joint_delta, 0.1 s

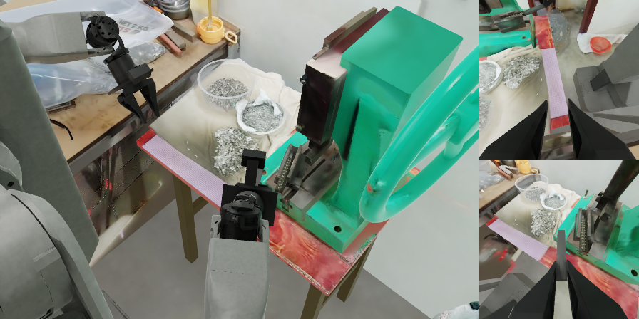R joints 11 -46 24 125 -39 -41 -10, 443 -142 124, 64 41 -65, 55 -84 1, 16. L joints 9 51 -28 -101 10 7 72, 445 182 106, -11 -76 -65, -99 14 1, 33. Camera -7 -512 1004, 45 41 -80, 69 -73 1

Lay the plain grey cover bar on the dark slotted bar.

R485517496494456496449484 L500500500500500500500501
